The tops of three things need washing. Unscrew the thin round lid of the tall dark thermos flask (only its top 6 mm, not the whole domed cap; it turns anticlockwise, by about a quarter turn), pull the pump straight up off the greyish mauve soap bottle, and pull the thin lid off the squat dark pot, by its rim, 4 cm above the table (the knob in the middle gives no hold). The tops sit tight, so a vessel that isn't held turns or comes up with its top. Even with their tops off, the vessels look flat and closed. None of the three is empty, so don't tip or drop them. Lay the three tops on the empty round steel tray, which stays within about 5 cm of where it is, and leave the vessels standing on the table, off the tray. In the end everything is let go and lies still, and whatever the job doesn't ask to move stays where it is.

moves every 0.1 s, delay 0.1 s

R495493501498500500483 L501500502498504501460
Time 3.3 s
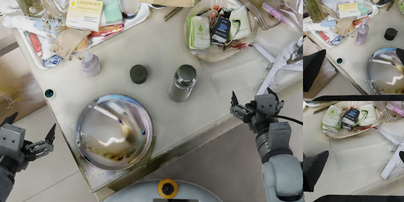C578 R573774320491557581599499512099e583722168 L431737290524559577596499471099e426692145

R491486502497500500483 L502501505496508501460
R484472506497499499487e514505514 L502500508495511502463
R481467507495499499500e567496533 L501501508495512502482e449484521
R484473507 L500500505497508501492e460480514
R482476505497497497500 L498502503496507502500
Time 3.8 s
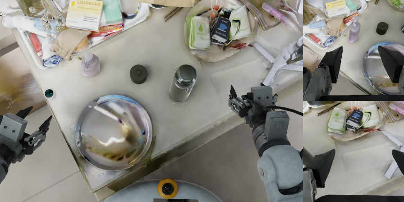C578 R568764322491563577599500512083e598721178 L433737293535565568589499455053e411689153

R477476503495498499500 L501502504495509502500
R475467507496496497500e570474581 L501500507495510503500
R481477505498496498500e540481556 L499500505497506502500e472479516
R481479507498496498500 L500500505498507502500e471474517
R475480506495498499500 L501503503496509503500
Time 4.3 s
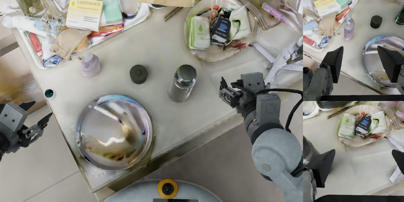C578 R558756324490571570599500514083e625713205 L435737295542570557582499442052e396681163

R471471511497497499500e509489568 L501502505496510503500
R481480508499497499500e509487548 L500501504497507502500e479481519
R480485508498497498500 L499500505498507502500e479478521
R473487508495497499500 L500502505496509503500
R466482513496497499500e485494557 L501502506496510503500
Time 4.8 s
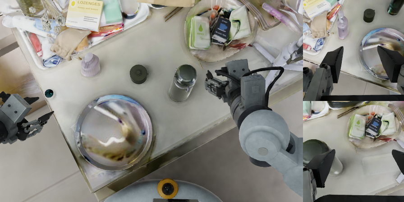C578 R546746327488576564598501518083e626710228 L436738298547576546571498430052e385671175

R481488511 L500501504498506502500
R478493510498496499500 L500500505498507502500e487484520
R472497509496495499500e485491539 L501500506497510503500e484479529
R465493513496495499500e481487548 L501501507497511504500
R479495510498497498500 L500502504498506503500
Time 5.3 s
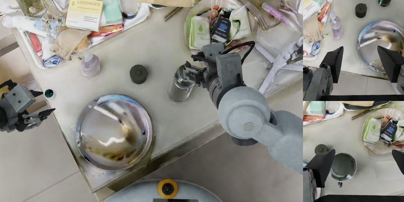C578 R532742333485580558597501525083e620707249 L438738300549580534559498419052e378663188

R479499510498497498500 L500501505498506503500
R472503508497495499500e484489530 L501501505497509503500
R464502510497494499500e481484536 L501501507498511504500
R480501509499496498500 L499501506499507503500
R478505507499496499500 L500500506499507503500
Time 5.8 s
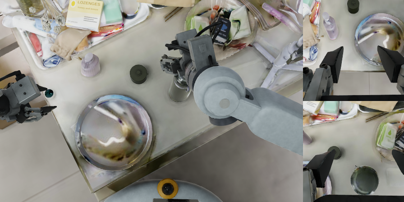C578 R518742337482582554595500532083e612702264 L439739302549584524547498412052e374658200

R472509506499495499500e486488521 L501500506498509504500
R465510506499494500500e482485526 L502500508498511504500
R481507506500496499500 L500500507499507502500
R481511504501496500500 L499501506499507503500
R473514503502495500500e489490514 L501501505499509504500
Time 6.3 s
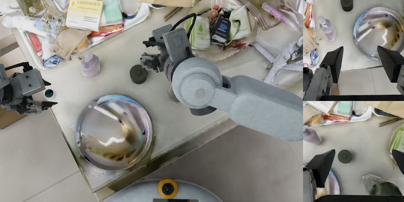C578 R506746341477582552592500540083e606698272 L440739305547587514533498406052e373654211

R467519500502493501500e486487518 L503501507499511504500
R481511503502495500500 L500501505499507503500
R484515501502496500500 L500502505499507503500
R475517500504494502500e491491510 L501503505499509504500
R470524496504492502500e489489513 L502503506499511505500
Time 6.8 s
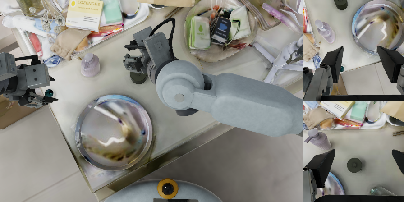C578 R490754341468578553586501551083e600695278 L442739308542590505516498401052e373649223

R485516500503495500500 L500503503499507503500
R485518499503495501500 L501503504499507503500
R478521499505494503500e492496506 L501504505499509504500
R474529494504492503500e488498506 L503503506499511504500
R486519498503495501500 L500503503499507503500
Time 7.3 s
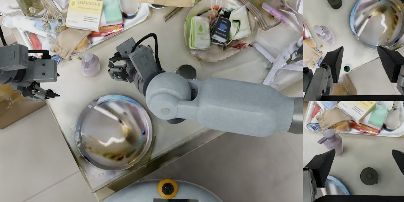C578 R479763340459573554580500560083e597694280 L443740311538593499501498400052e375645233

R489520499503496502500 L500503504500507503500
R481524498505494504500 L501504505500510504500
R479533494505493504500 L502504507499511504500
R489524496503496502500 L501503504499507503500
R491524497503496503500 L500504504500507503500
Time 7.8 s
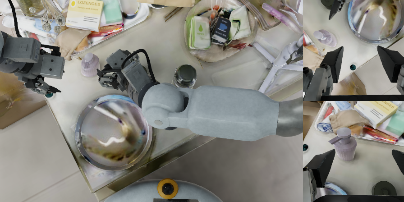C578 R470773339450567555574500567083e592697280 L444741313532595494487498401052e378642243

R485526498506495506500 L501505505500509504500e505499516
R485537494506494505500 L502505507500511504500
R492528496503496502500 L502503505501507502500
R494526499504497504500e493519486 L501503506501507503500
R489527500507496508500e491525480 L502505508501510504500
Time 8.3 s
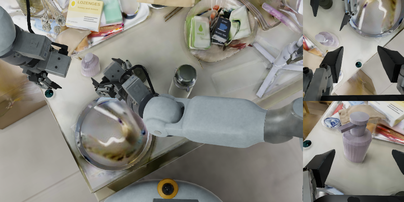C578 R462783339439555557568499574083e588704276 L445743316525596491472498404052e381641251

R490539495506496508500 L504505509501512504500
R497525499504498504500 L503508510501514505500
R503512502 L504510512501516505500
R502501503 L505513514502517505500
L503514516503517506500
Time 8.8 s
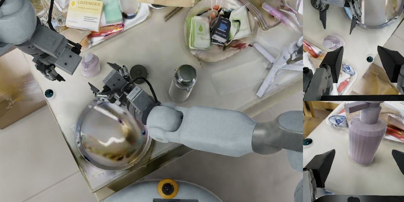C578 R459793337433547558565499576083e584710271 L448747322514598489448498415052e388639262

L505516516503518505500
L505517517503517504500
L504519518503517504500
Re502504495 L505520519503517505500
Re502505494 L505520518503516504500
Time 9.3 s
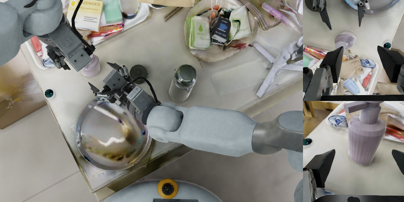C578 R459792338433547558565499576083e584711271 L452755330503600493423498436052e397640273

L504518515503514503500
L502515512502510502500
L503512510501508501500
L501511508501507501500
L500509507501505501500
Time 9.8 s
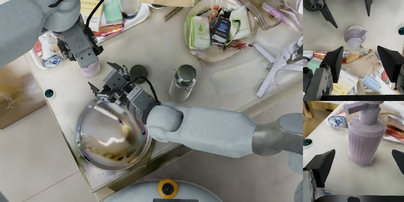C578 R459792338433547558565499576083e585711270 L454762337499600497412497452052e403642280

L501508505501504501500
L501506504501504501500
L501506503500504500500
L500506503500503500500
L499506504501503501500
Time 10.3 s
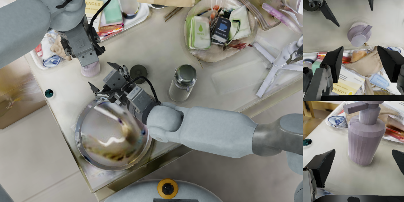C578 R459793338433547558565499576083e585712269 L455765339498600499409497458052e405643282

Re501504495 L500505503
Re501504495 L501503500
hold
hold
hold
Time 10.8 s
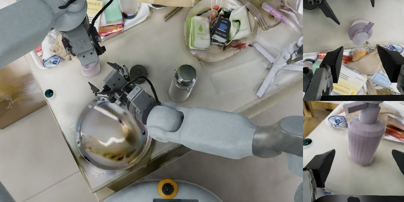C578 R459793338433547558565499576083e584713269 L455766340497600499409497459052e406645283

R494504506 L499514498
R489508510 L500523497
R490507510 L499522496
R491508509 L499515500
R491509509 L499512501
R490507508 L499511500
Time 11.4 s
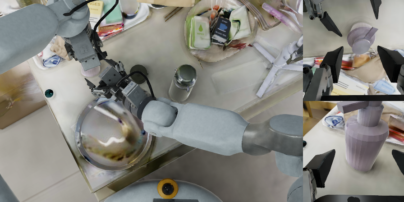C578 R454796343433547557565499576083e578714269 L455775339497600499409497459052e408648284

R494506507 L499509500
R497504504e495505494 L499505501
R496503502e495506494 L499503500
R495504502 L499502500
R494503503 L499502500
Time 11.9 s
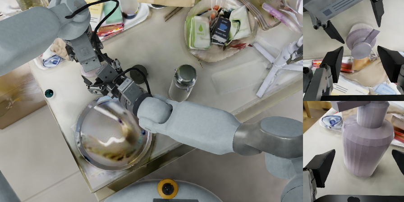C578 R452798345433547558565499576083e574715268 L455777339497600499409497459052e408650285

R495503504 L499503500
R495503503 L500503501
R496502502 L500502500
R498501501500500500460 L499501500500500500460
R499501500499500500460 L499501500500500500460
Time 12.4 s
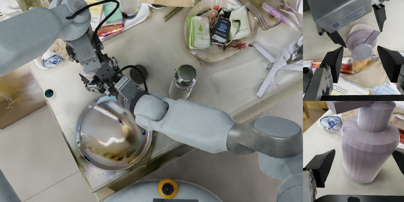C578 R451799346433547558565499576073e571715268 L455778339497600499409497459042e409650285

R499500499499500500460 L499501500500500500460
R499500499500500500471 L499500500500500500474
R499500499500500500471 L499500500500500500474
R499500499500500500471 L500500500500500500474
hold
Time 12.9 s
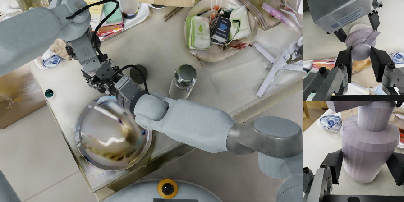C578 R451800346433547558565499576058e570715268 L455778339497600499409497459027e409650285

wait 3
R501504498
R503509496499500499490
R505513495 L500499500
R507516494498500498490 L500497500
R507517493498500497490 L500494500
R508517493498500497490 L501492500
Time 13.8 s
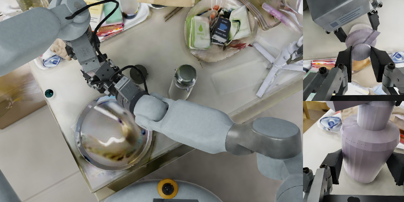C578 R450800346433546558565500576058e570716268 L454777338497600499409496459027e408649285

R508513495498500497490 L502488501
R508509498 L504483503
R506504501499500498490e504503496 L505477505
R504499503500500499490e504503496 L505475505
R504500503 L502485501
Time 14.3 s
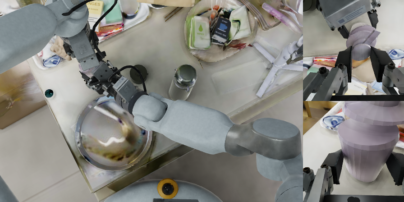C578 R450800345433548557565500576056e570716267 L454770339497600499409497459027e407647284

R503500503 L502493501
R503500502 L502498500
R503500502 L502498500
R503500502 L502498500
R502500502 L502498500
R502500502 L501498501
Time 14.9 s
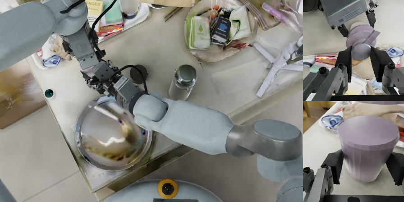C578 R450800346433548557565500576056e570717267 L455769339497600499409497459027e406645283

R501500501
hold
hold
hold
R500500500500500500526 L499502493
R500500500500500500526 L498505486
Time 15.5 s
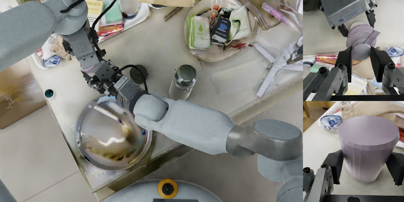C578 R451800346433548557565499576058e571717267 L455769338497600499409497459027e405645282

R500500500500500500523 L491506477
R500500500500500500508 L484505471
R503498497 L479502469500501500490
R506495494 L481500469
R507493492 L482499471
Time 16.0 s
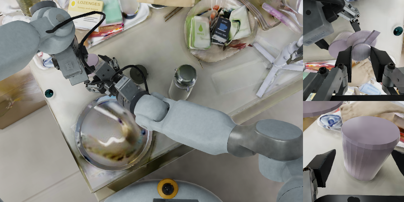C578 R453799345434548558565499576081e574717266 L445770324497600499409497460027e395644272

R508490488500501501500 L484499470
R512489485500503501500 L484499468
R512490483 L487500468500501500490
R516489482499505500500 L495503466
R523487483500508500500e525508482 L501505464
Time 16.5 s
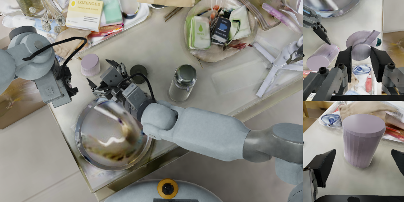C578 R461795341438548562570498571081e582717263 L438770311497600500408497460027e387644262

R520488480499507501500e523509479 L503506465499502500490
R520492485498509501500 L511510471
R521493490498511501500 L520515475
R520496489498510500500 L522517475
R521501490499510500500 L524520478
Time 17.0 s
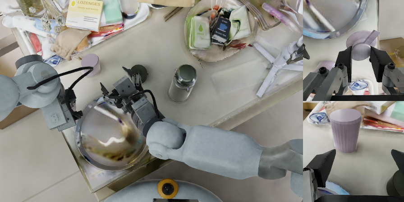C578 R475791334451550572582498557081e590721254 L444776297497600500408497461027e386647261

R522504492500511501500 L526523483
R522507492499510501500 L525522485
R521510494500511501500 L523524489
R521511497501511501500e497512478 L522526492500501499490
R518514495500510501500e496511479 L519525493
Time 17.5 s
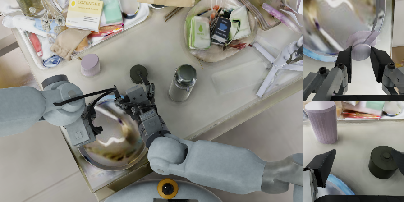C578 R485794331464548580591499542081e591724248 L455786291498600499408497462027e392652269

R513510497500507501500 L511516497
R508508498501505501500 L507515499e513504516
R509508499501505500500 L505516500e514503517
R509510498500505500500 L502516498
R507507499500504501500 L501514499
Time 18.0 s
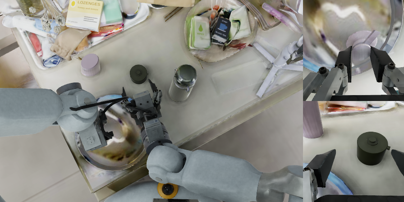C578 R491799330473547584595499532081e590727242 L460794290498600500407498462027e398656276

R505506499500503501500 L501512498
R504505499500503500500 L501510499e511499511
R503504498 L501508499e512497513
R502503498500502500500 L499507500
R503504499501503500500 L499507501500501501490
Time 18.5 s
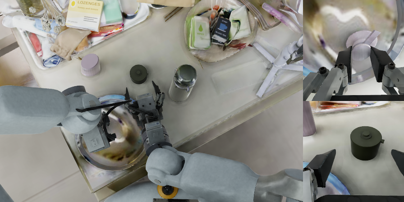C578 R494801330476546585596499527081e588728241 L461798289498600499407498462027e402657280

R503504499 L501508499
R502503498 L501506498
R501502499 L500504499500500500526e507497506
L499502500500500500526e506496506
L498501501501500500523
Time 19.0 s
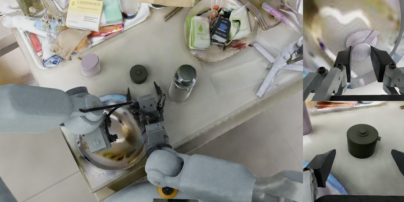C578 R495802330478546586597498526081e588729240 L461800289498600499407497463044e405657282

L498501501501500500508
hold
hold
hold
hold
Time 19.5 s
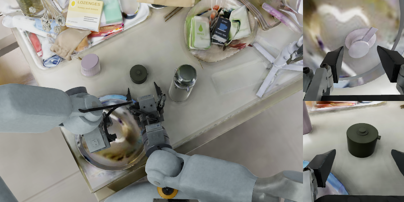C578 R495802330478546586597499526081e587729240 L461800289498600500407498463051e405656282

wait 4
L501492501499500500516
L500485503498500499516
L501478515497501499512
L502475524497501499500
L505478536498500498500
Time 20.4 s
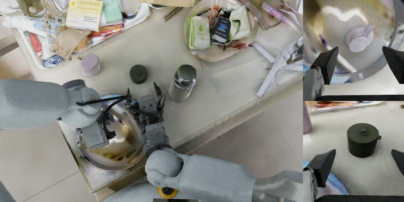C578 R495802330478546586597499526081e587729240 L462793293499600495406497465067e405652282

L506485538498500499500
L505488539498500499500
L509490539498500499500
L510493540498500499500
L512495538
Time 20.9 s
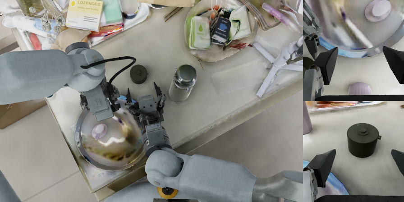C578 R495802330478546586597499526081e587729240 L467787309501599489406498466067e411649286

L512498535498500500500
L516499533497500499500
L518499535
L517501533498500499500
L521503529
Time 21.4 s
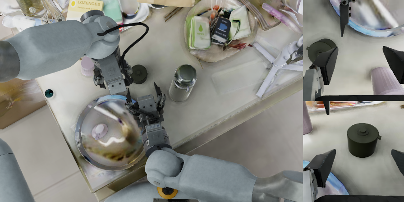C578 R495802330478546586597499526081e587729240 L478787325503599484405497468067e424653294

L519503528498499499500
L512502519e521505509
L509504515499500500500e519505507
L509507510
L510507508499500500500
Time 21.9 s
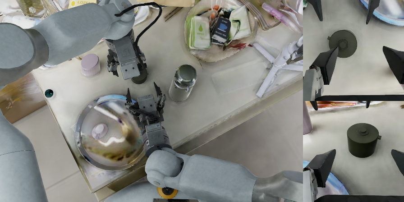C578 R495802330478546586597499526081e587729240 L484789332503598482405497468067e433657297

L508506506
L507504507499499499500
L506503505
L505503504
L505503504
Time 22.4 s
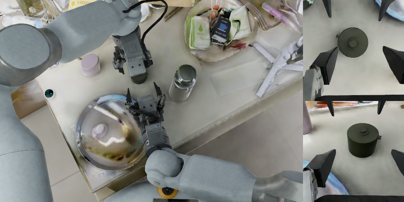C578 R495802330478546586597499526081e587729240 L488791335504598481405497468067e438660298

L506503503499500499500
L505502504
L503501503
L502500501
hold
